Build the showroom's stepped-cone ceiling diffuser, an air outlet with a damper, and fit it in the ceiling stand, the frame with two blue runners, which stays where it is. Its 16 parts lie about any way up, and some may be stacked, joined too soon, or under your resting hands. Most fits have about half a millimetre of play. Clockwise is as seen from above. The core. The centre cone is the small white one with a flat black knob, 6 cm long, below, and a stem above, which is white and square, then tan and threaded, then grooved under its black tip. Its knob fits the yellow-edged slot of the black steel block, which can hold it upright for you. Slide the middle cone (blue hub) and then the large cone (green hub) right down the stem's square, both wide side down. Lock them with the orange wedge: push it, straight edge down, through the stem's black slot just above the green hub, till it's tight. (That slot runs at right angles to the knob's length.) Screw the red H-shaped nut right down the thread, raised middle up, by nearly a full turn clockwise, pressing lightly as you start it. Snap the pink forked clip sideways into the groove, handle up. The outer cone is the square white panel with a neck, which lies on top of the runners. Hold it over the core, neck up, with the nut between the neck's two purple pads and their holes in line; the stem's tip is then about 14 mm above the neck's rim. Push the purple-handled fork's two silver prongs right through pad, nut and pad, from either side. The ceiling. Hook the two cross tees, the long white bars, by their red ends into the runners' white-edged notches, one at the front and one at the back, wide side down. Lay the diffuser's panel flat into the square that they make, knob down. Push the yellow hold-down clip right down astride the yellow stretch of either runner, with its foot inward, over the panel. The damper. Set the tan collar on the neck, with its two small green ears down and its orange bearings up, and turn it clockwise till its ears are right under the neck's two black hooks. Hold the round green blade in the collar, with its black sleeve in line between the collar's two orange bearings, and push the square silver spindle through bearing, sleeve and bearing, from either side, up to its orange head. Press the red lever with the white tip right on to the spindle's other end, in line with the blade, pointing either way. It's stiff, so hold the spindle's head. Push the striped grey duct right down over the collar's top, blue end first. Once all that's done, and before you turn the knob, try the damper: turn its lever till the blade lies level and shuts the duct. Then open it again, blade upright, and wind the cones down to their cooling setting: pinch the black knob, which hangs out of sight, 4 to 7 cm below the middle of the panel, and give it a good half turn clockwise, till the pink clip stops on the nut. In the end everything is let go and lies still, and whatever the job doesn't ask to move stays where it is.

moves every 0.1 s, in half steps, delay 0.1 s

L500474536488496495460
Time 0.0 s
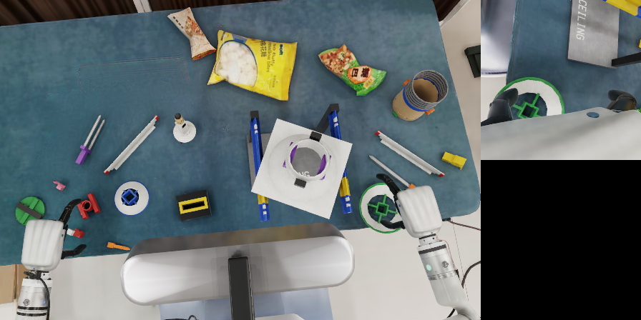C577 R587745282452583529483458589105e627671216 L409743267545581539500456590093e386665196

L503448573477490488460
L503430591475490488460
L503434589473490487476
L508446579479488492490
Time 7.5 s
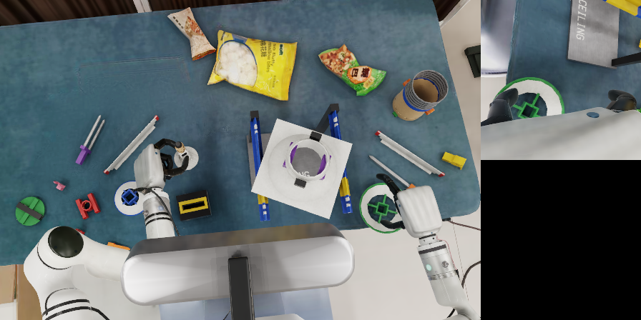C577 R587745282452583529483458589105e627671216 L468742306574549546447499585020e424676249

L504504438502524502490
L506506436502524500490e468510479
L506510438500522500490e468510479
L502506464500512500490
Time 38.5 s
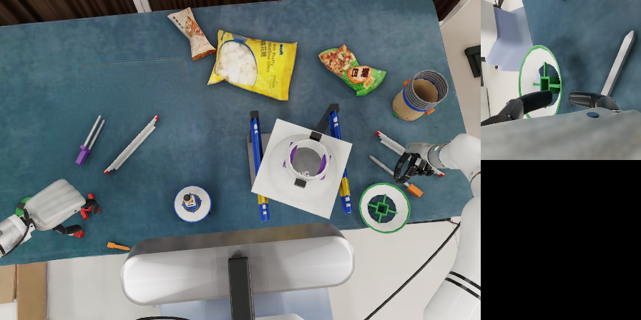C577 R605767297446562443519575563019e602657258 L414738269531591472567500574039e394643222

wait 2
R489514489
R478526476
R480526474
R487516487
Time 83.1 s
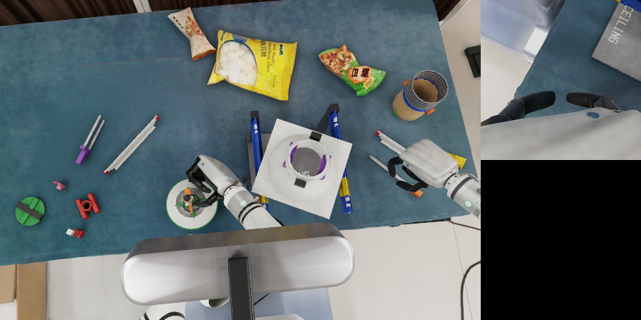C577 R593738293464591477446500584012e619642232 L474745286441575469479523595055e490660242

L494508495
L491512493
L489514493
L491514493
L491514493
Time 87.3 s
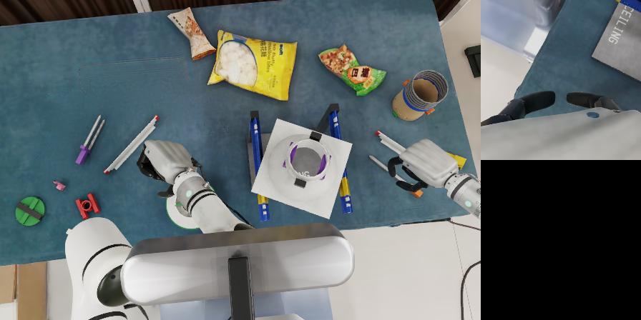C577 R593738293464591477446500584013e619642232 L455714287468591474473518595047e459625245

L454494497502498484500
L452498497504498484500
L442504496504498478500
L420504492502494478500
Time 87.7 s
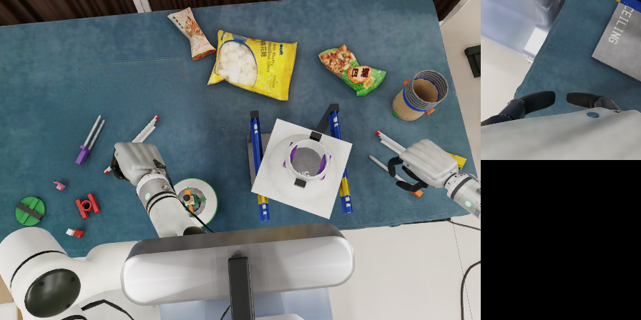C577 R593738293464591477446500584013e619642232 L444715286481595475474520595047e443620242

L450500499503496486500
L452512497503494486500
L448526497504496482500
L427530491502492482500
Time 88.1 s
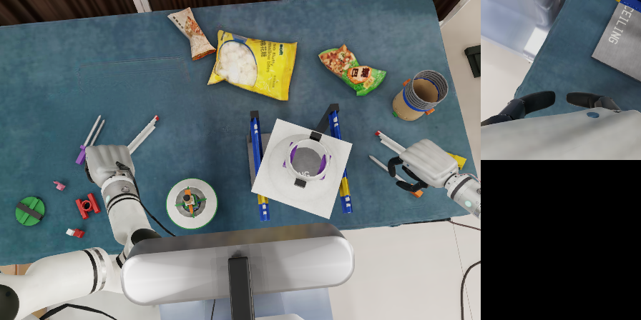C577 R593738293464591477446500584013e619642232 L433717286494597477473521594047e428618236

L454518495501496488500
L462526496503494490500
L460544498503494488500
L445556491499490490500
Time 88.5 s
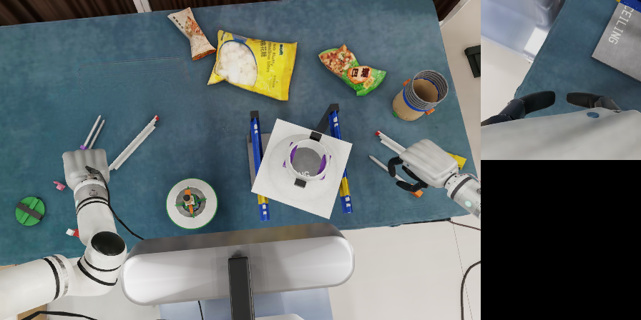C577 R593738293464591477446500584013e619642232 L424723286504598479471521593047e418620232

L467536493499494494500
L472538495501494494500e470532503
L470552497501494492500e465546507
L461566492499490492500
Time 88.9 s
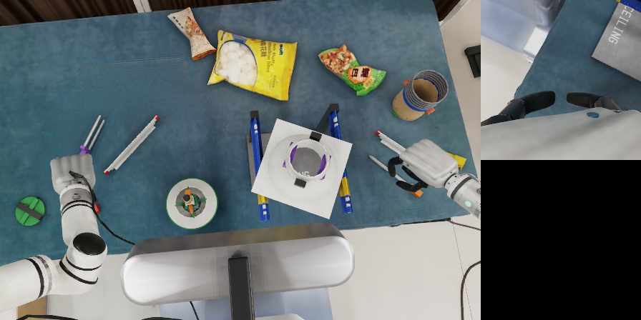C577 R593738293464591477446500584013e619642232 L417732285510597480467522592047e412626232

L476544496500494496500
L478544494500494496500
L472554497501494494500
L461568492499490494500
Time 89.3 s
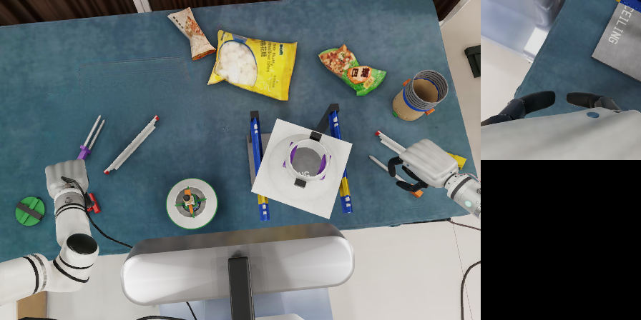C577 R593738293464591477446500584013e619642232 L411742284515597482464523590047e407634233

L477544494498494496500
L478544494501496494500
L472554499503494492500
L465564492499490494500
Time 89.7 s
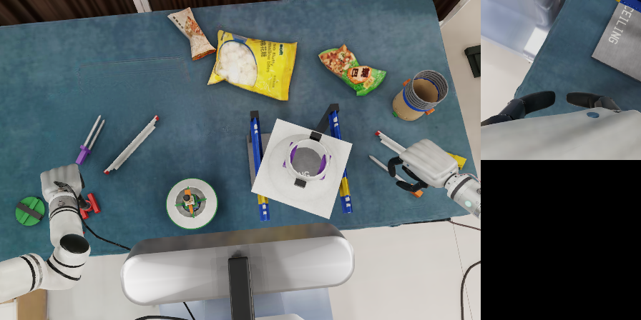C577 R593738293464591477446500584013e619642232 L405752284520597484460523589047e402642233

L478544494498494496500
L484536494500496496500
L484534496500496496500
L484534496498496496500
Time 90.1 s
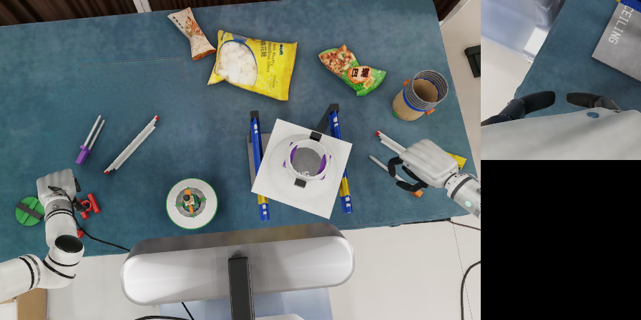C577 R593738293464591477446500584013e619642232 L400761283524596484457525587047e399649232

L488526499500496496500
L490522497
L492518497
L496514498500498498500
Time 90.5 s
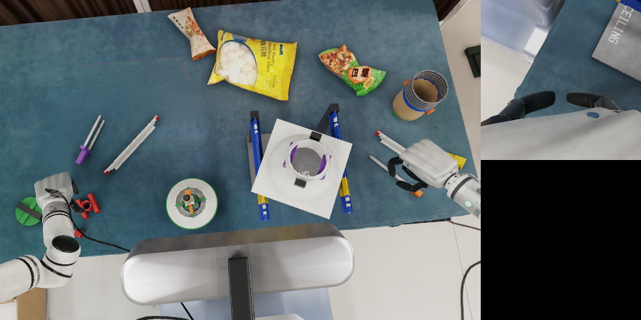C577 R593738293464591477446500584013e619642232 L398765283525596485456525586047e398653231

L494514497
L494514499500498498500
L494514499
L498510500
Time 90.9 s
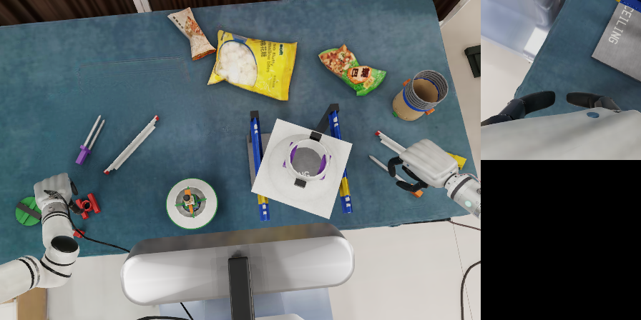C577 R593738293464591477446500584013e619642232 L396767283526595486455525586047e397655231

L500506498
hold
hold
hold
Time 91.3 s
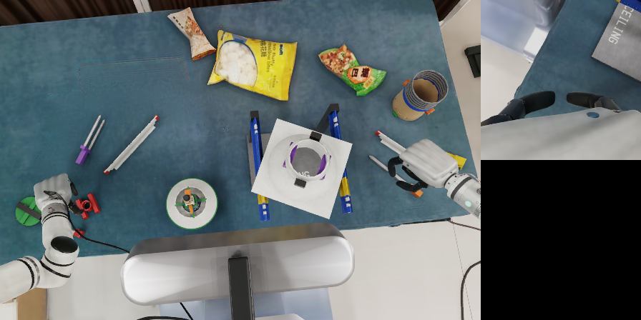C577 R593738293464591477446500584013e619642232 L396768283527595486455525586047e397657231

hold
L508522497498500498500
L515542493
L517544492
L511534493
L504516496502498500488
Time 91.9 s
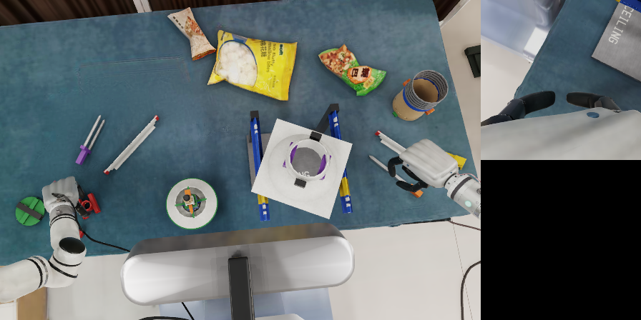C577 R593738293464591477446500584013e619642232 L399775282528595485455526585047e398662231

L502508496500498500488
L502502498500500500465
L500500502500500500470
L500500502500500500479
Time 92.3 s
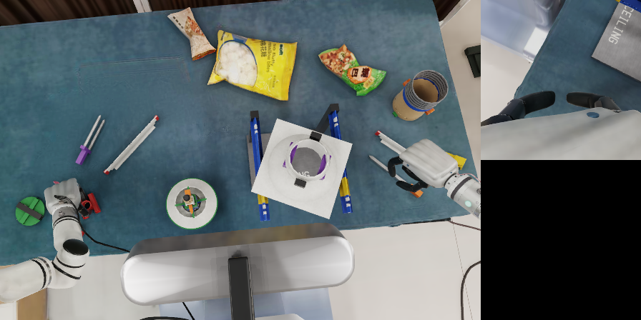C577 R593738293464591477446500584013e619642232 L399776281528595486454526585027e398664231

L500500502500500500479
L502500500500500500479
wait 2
L502478502
L502458502
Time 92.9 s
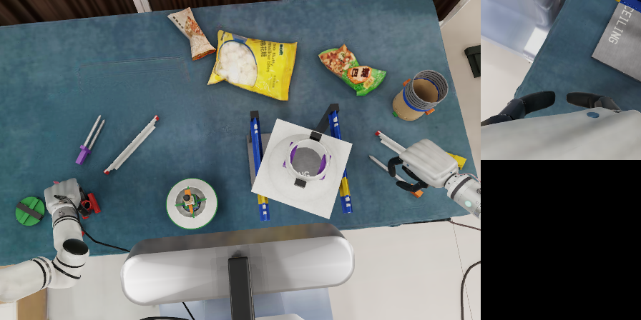C577 R593738293464591477446500584013e619642232 L399776281529595485454527585027e398662231

L495446506
L495446506
L497466506
L497486506
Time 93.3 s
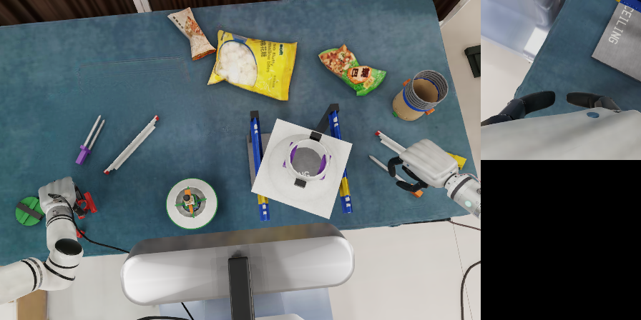C577 R593738293464591477446500584013e619642232 L399767281528595486454527585027e398655231

hold
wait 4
L528462505498486500490
L558426508496472500490
L575406517498468500490
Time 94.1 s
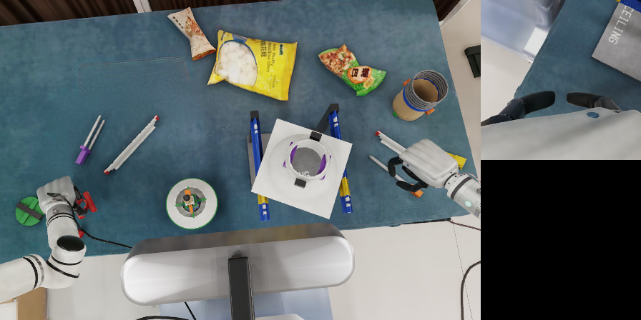C577 R593738293464591477446500584013e619642232 L404760282530595487446528579027e402649234

L571406513496466500490
L571408513496466498490
L573408513496464498490
L573408513496464500490
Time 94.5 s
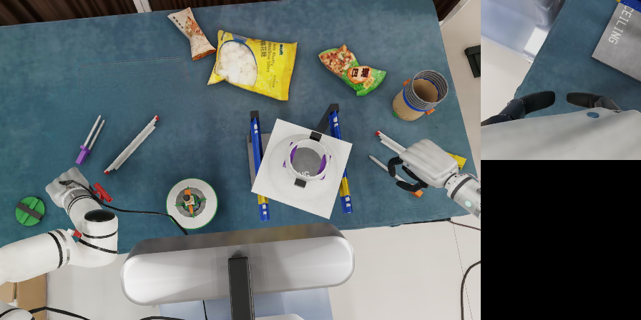C577 R593738293464591477446500584013e619642232 L419741283533594491428531562027e415637242

L575410513496464498490
L586422508498464498490
L594434505498462500490
L593464499498470502490
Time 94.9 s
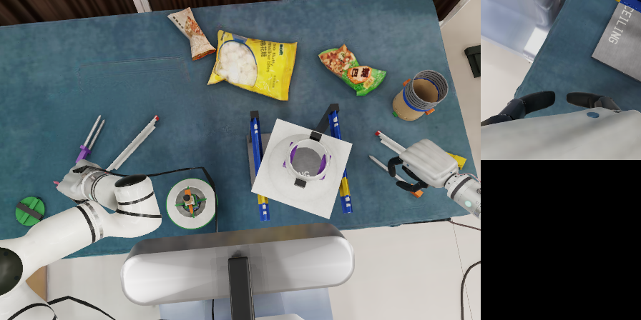C577 R593738293464591477446500584013e619642232 L435725285535594499414533540027e429632247

L583486496502476502490
L577498490502480502490
L549500493500488502490
L547510493500490502490
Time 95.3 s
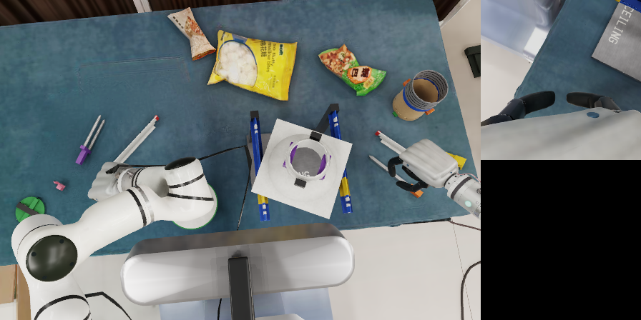C577 R593738293464591477446500584013e619642232 L449723285534594505409531528027e444635251

L557518492504486502490e555536515
L570524487504486502490e565540514
L547518489500492502490
L537516492500494502490
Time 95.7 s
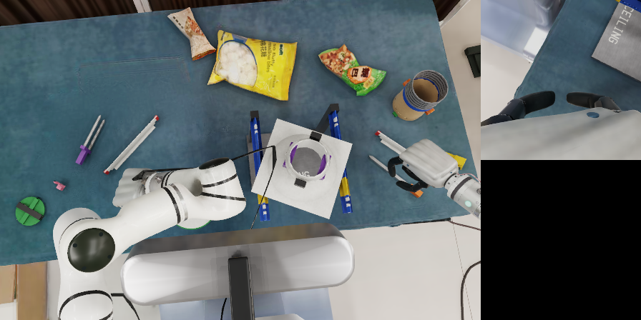C577 R593738293464591477446500584013e619642232 L460726283532594511406529520027e453640253

L535516493502492504490
L535516491502494502490
L527512495502494502490
L520510496
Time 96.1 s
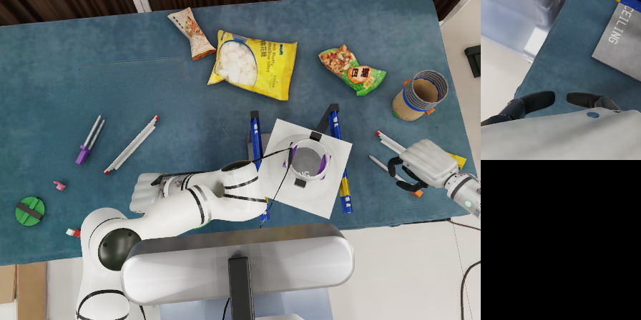C577 R593738293464591477446500584013e619642232 L466728283530594514405528515027e460643254

L519510496500496502490
L515508495
L515506495500498502490e523498494
L512506497502496500490e523496492
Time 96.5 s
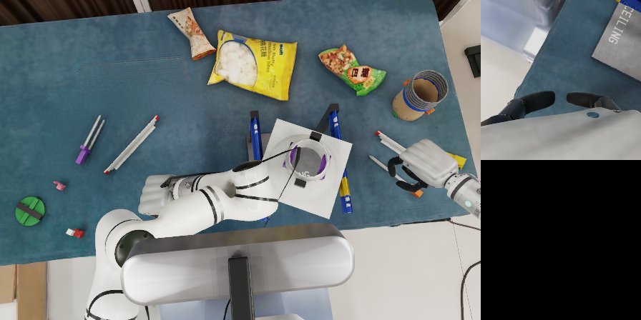C577 R593738293464591477446500584013e619642232 L469730282528595514404526513027e465645253

L516506500
L510504499
L506504499
hold
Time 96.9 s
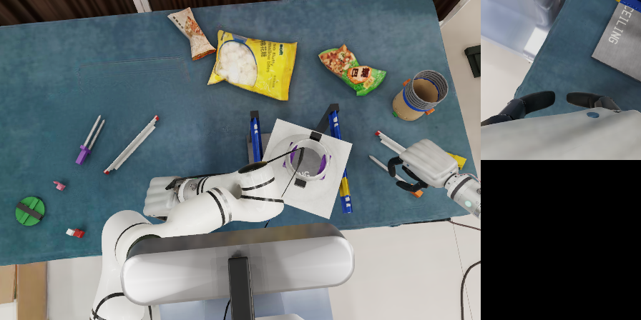C577 R593738293464591477446500584013e619642232 L471731282529595516404527512027e467645252

hold
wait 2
L500504500
L500508500500498502490
L500512498
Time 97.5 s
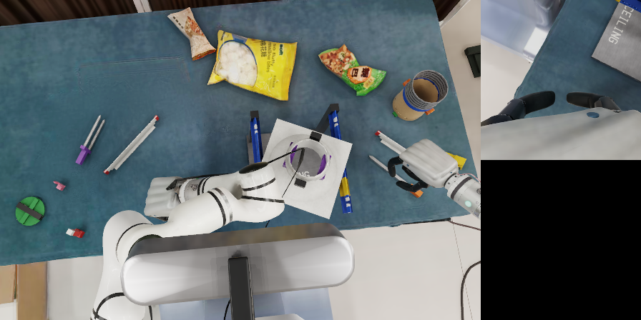C577 R593738293464591477446500584013e619642232 L471731282528595516404527512027e468646252

L500514498
L500510500
L500510502
L498512500
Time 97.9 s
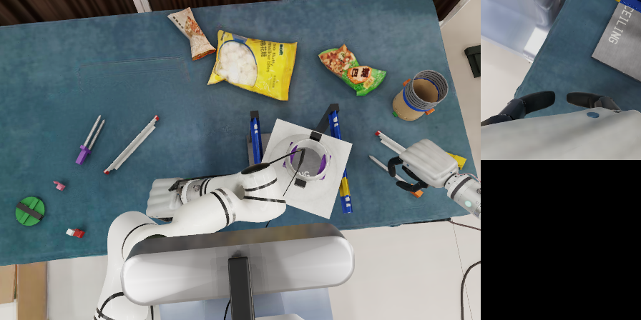C577 R593738293464591477446500584013e619642232 L471734282528595516404526512027e469648252

L498512500
L498512500
L498512500
L498512500
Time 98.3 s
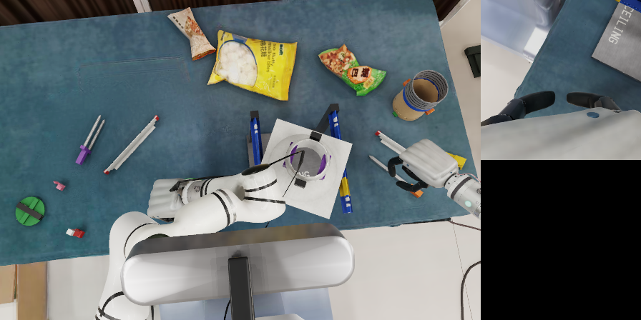C577 R593738293464591477446500584013e619642232 L471736281528595516404526512027e469649253

L498512500
L498514502
L498516502
L498514500
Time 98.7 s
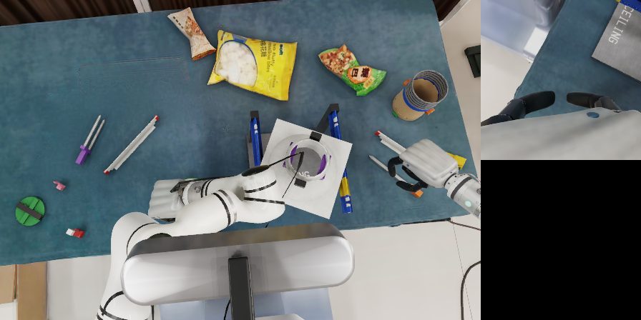C577 R593738293464591477446500584013e619642232 L471738282528595516404526512027e469651253

L498514500
L498512500
L498512500
L498508500
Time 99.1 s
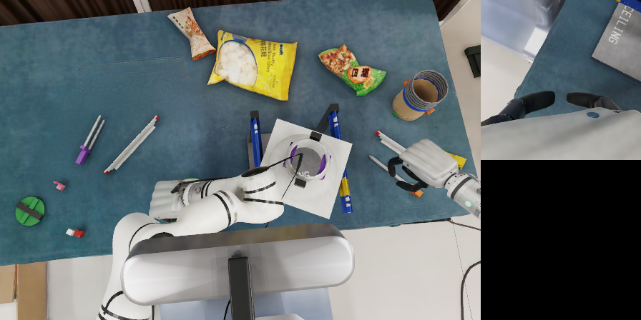C577 R593738293464591477446500584013e619642232 L471740281528595516404526512027e470652253

hold
hold
hold
L500502502500516500490
L500500500500534500490
